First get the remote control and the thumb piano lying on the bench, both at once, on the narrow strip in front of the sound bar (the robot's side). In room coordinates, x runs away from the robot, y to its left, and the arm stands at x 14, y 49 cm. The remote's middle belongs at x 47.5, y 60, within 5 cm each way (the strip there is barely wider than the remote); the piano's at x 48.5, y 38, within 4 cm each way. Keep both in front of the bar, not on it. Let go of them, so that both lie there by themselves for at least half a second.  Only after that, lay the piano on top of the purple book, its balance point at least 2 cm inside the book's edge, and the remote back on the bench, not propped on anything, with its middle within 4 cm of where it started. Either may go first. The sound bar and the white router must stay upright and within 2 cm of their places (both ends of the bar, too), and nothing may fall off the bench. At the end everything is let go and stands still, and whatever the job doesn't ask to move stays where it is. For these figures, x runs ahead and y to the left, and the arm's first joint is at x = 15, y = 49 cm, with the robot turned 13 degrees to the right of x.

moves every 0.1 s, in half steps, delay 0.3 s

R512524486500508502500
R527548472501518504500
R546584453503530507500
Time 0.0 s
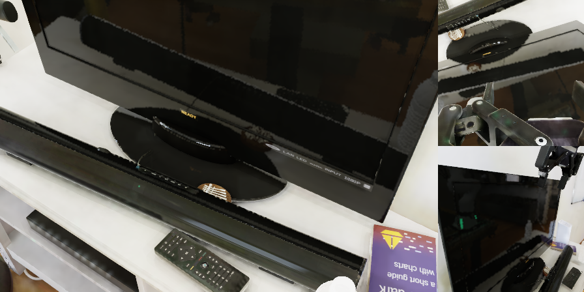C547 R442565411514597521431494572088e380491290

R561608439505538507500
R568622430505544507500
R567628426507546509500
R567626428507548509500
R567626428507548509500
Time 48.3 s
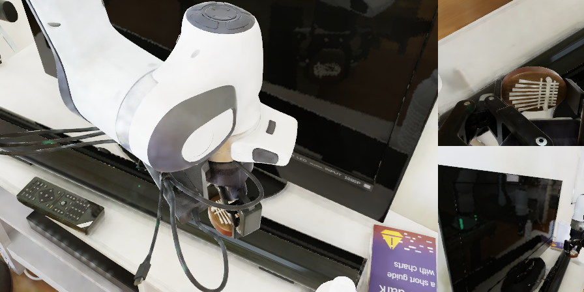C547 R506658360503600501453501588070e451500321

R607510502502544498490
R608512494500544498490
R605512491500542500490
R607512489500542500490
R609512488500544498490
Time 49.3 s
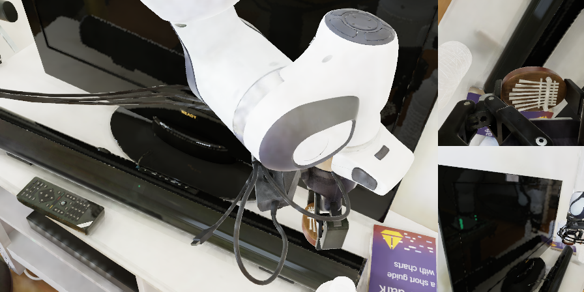C547 R539658355504600501499499600070e463510319

R608514473498544498490
R604514475498542498490
R603522477498544500490
R605530477496548499490
R588530482496540499490
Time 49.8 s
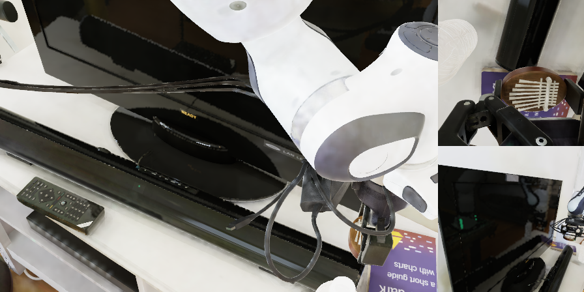C547 R555658349503600501523498597070e469517319

R571552489496528497490
R555570497496516497490
R538586500496510497490
R530592503494508497490
R526572504494508497490
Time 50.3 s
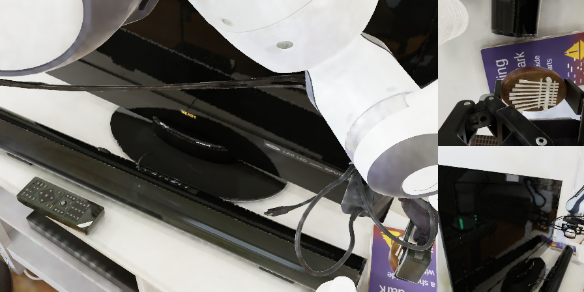C547 R567662345503600501541497591070e475526319

R528564505495506493490
R530554505495506491490
R530550503495506491490
R526540500495506491490
R526538500495506493490
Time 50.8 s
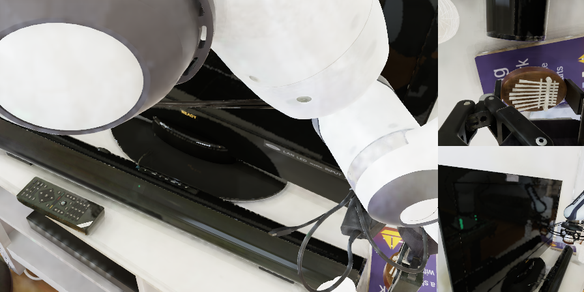C547 R568675346500600502542498591070e479535320

R524534500495506493490
R524532500493504491490
R524532500493504491490
R522526500493504491490
R522526500493504493490
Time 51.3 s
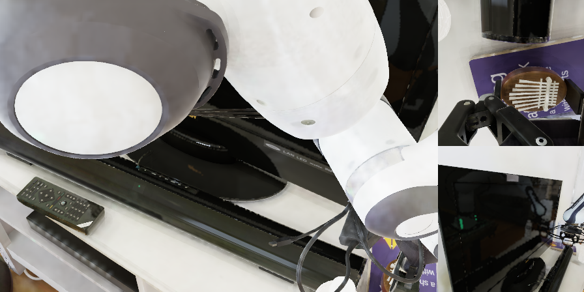C547 R568680346500600502543498590070e481539320

R522526500495506493490
R523524498495506493490
R521520497493504493490
R521516497493504493490
R520514499493504491490
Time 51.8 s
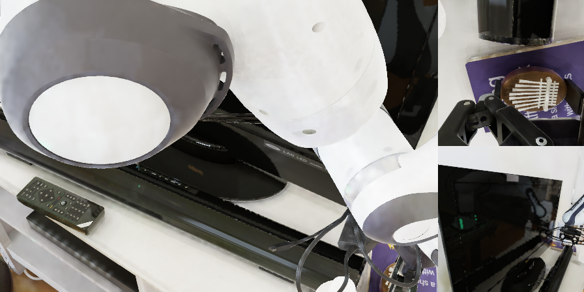C547 R569683346500600502542498591070e481542321

R520512499493504491490
R518512499493504491518
R514510498495504493518
R511508498497502495518
R507504497498500498512
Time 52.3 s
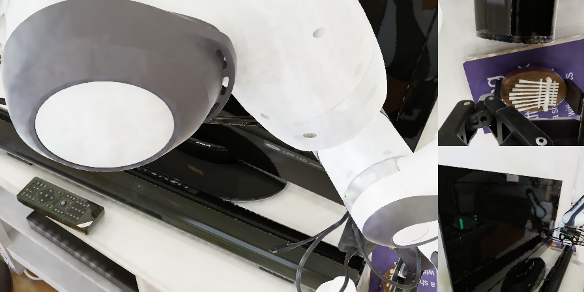C547 R570684346502600501543498590070e482543321

R505502495
R503500496
hold
hold
hold
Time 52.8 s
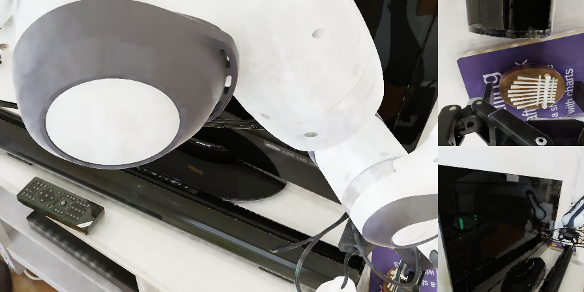C547 R571685346504600499544499590088e482544323

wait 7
R496500501
R496500501
hold
hold
hold
hold
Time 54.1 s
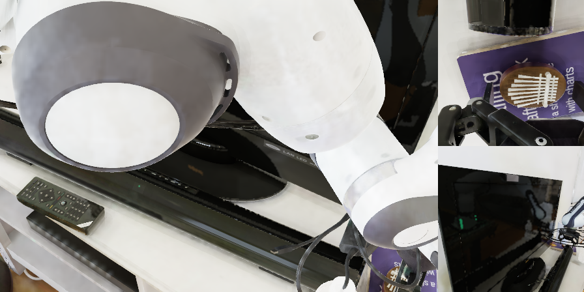C547 R572685346504600500544499590088e482544322

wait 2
R496484499
R494468499
R492444497
R488424496
R485400493
R479388492
R475380492
R471378493
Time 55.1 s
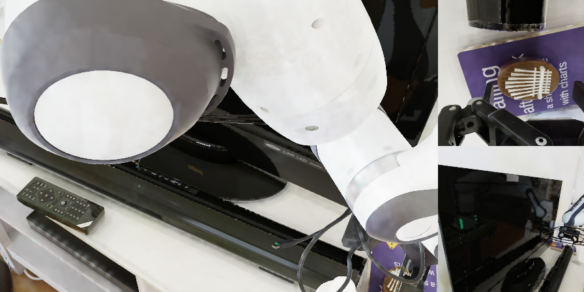C547 R572679346506600500544497590088e480539322

R447390501
R425402512
R386432528
R357456541
R340474550502506502495
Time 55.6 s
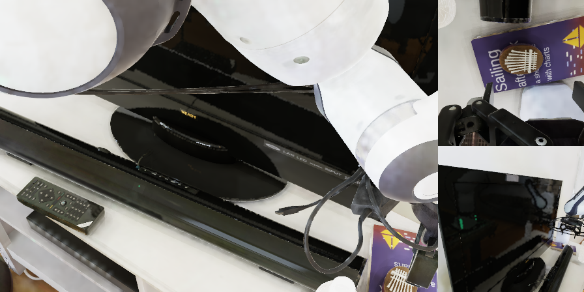C547 R570660347506600500543498590088e474526321

R335482554502506498495
R334484549502506498494
R335480542503506496500
R340478534503506496500
R341476528503506496500
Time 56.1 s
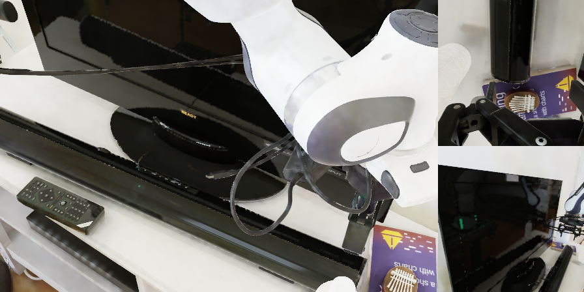C547 R547657356503600501542498591083e465513323

R344476525503508494500e410434528
R344478523503508494500e410440528
R344478521503508494500
R347478519503508494500
R351478516503510494495
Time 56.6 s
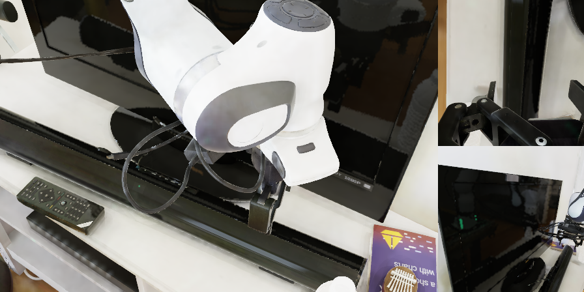C547 R514658365502600503541497591081e453503327

R356478515503510494495
R358480515503510494495
R359480517503510492500
R361486521505508493500
R362490526505508493500
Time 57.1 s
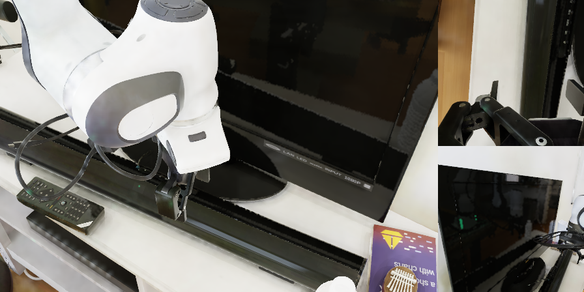C547 R483659370501600504542496591076e441496332

R367504533505508495500
R372516540505508495500
R383536547505508495500
R392554553505508495500
R406570553505508495500
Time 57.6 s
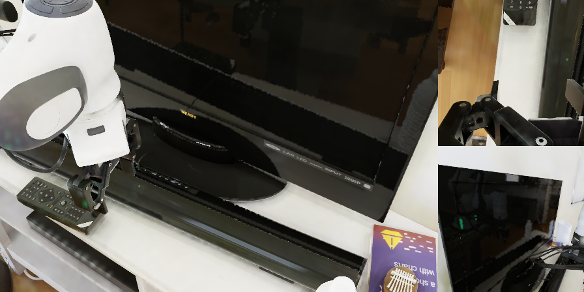C547 R457660374502600505542495591076e432495340

R417578551503510494500
R440572547503510496500
R458564546503508496500
R479554543503508494500
R490546539503508494500
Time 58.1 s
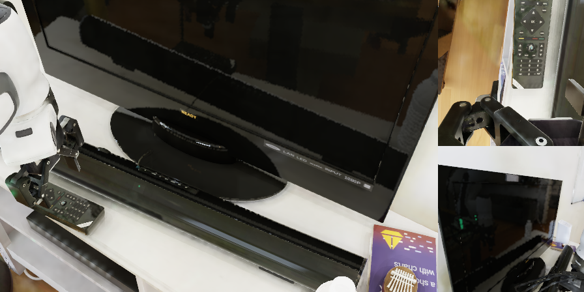C547 R431669382502600507542492590076e425502358

R499532532503508494500
R506520525503508494500
R513510518501508494500
R515506517501508494500
R515502517503508494500
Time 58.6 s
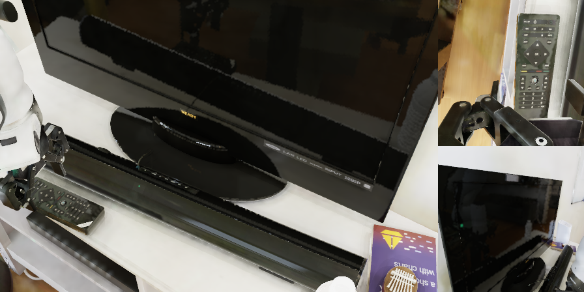C547 R425677386502600507542492590076e423510368

R516502515503506494500
R512502512501506496500
R509504506
R508504503
R506502499
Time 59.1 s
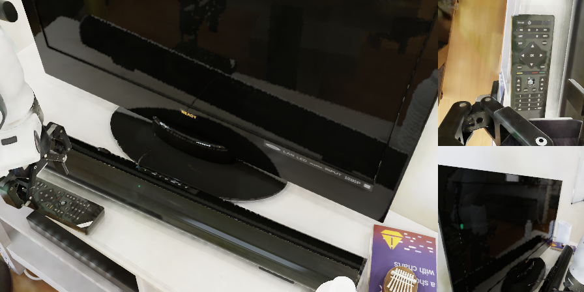C547 R426677388504600508545491589076e422511370

R505500497
hold
hold
hold
hold
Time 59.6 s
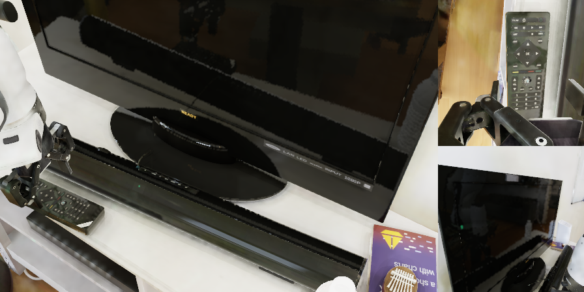C547 R427677389505600508546491588076e422512371

R498504500
R498510500
R498512500
R500518502
R499522504
R501520506
R501522506
R501522506
R501520506504498499500
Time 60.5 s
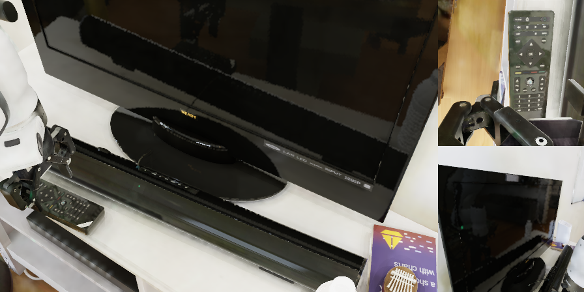C547 R427680388505600507546492588076e422514372

R501520506
R501522506
R501520506
R501520506
R501520506
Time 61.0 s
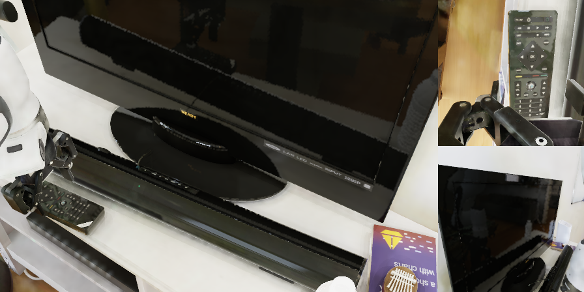C547 R427683388505600507546491588076e423517375

R501518506
R499520504
R499522504
R499520504
R501520504
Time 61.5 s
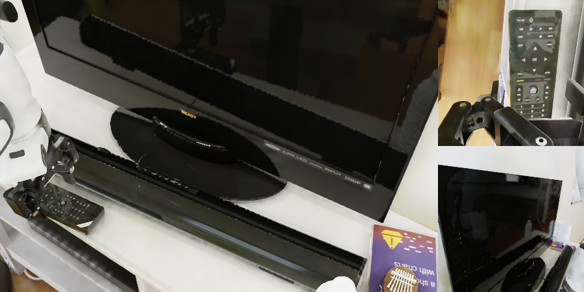C547 R427685389505600507546491588076e424521377

R501522506
R501518506
R501516504
R499514504
R499510504
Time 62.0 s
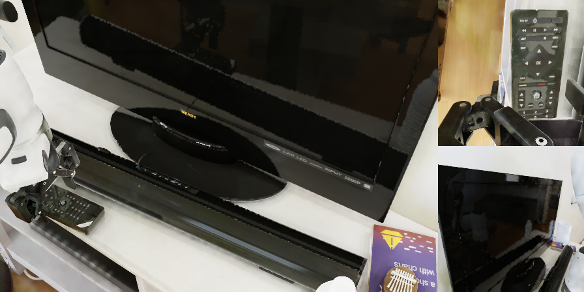C547 R427689388506600507546491588076e424524379

R499508504
R501504504
R501504504
R501502504
R501502504
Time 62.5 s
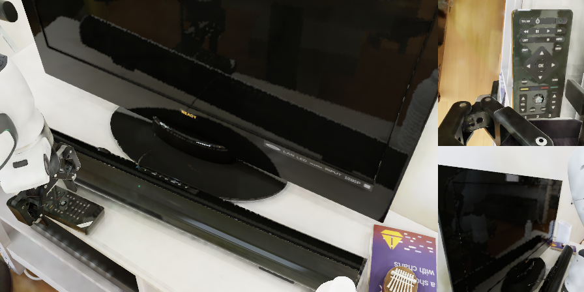C547 R427690388506600507546491588076e425526380

R499502504502498502460
R500502502502498502460
R500502502500498502460
R500500500500498502460
R498500500500498502460
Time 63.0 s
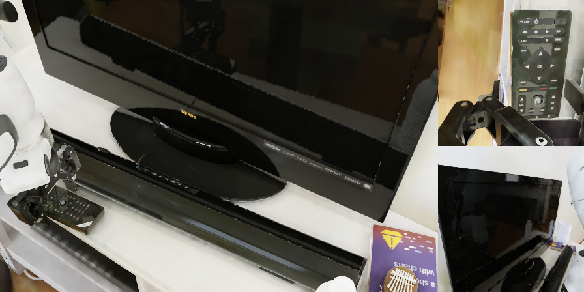C547 R427690389506600508546490589064e425526380

R498500500500498502460
R498500500500498500460
hold
hold
hold
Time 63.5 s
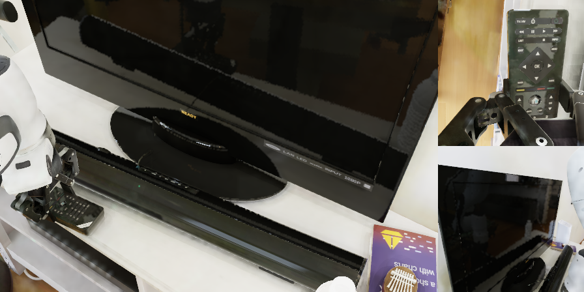C547 R428690389505600508545490589054e426526380

hold
R498494500
R496488497
R496482497
R496476497
R497470495
R497464495
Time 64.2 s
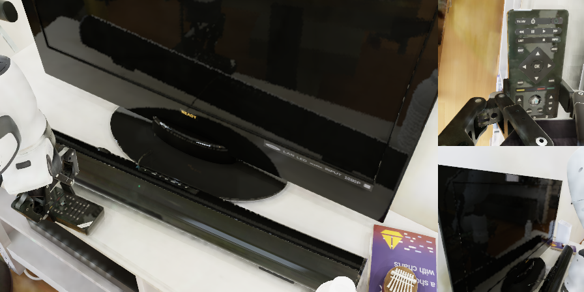C547 R427690389505600509544490589054e426526380

R497460495
R497456495
R497456493
R495456491
R496458489
R496464489
R495470491
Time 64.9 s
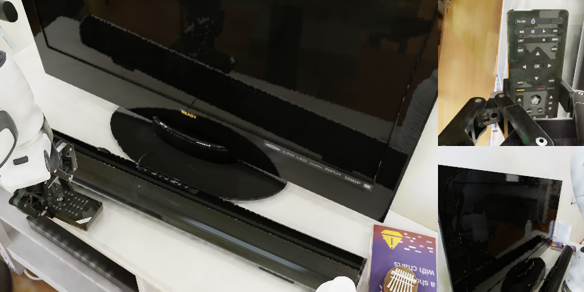C547 R428687389505599510544489589054e425523378

R495476491
R495480491
R497480491
R497480491
R497482493
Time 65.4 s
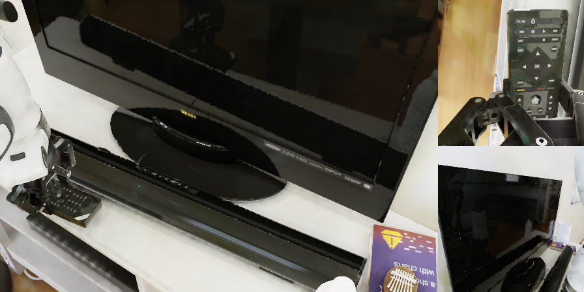C547 R427685389505599510544488589054e425520377

R499484496
R498490498
hold
hold
R500506500
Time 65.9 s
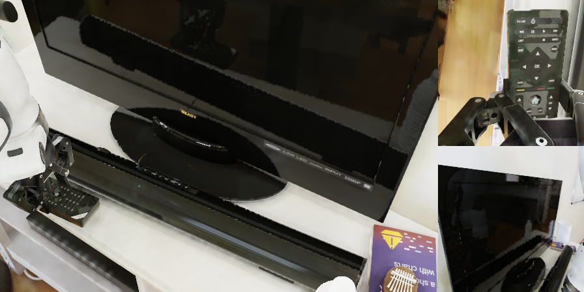C547 R427682388505600509545490589054e424518375

R500506502
R500506502
R502506502
R502506500
R502506500
R504506501
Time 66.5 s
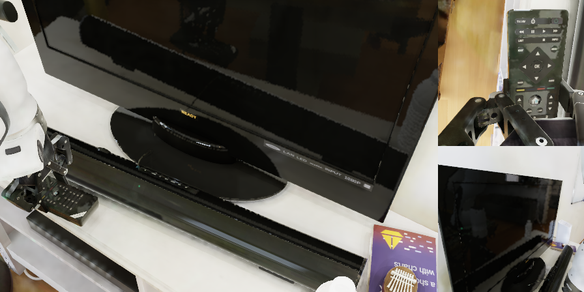C547 R427682388505600508545490589054e424517374

R524492488
R545478475
R567476462500502500490
R583476453
R588478448
R588480448501502504490
R586482447
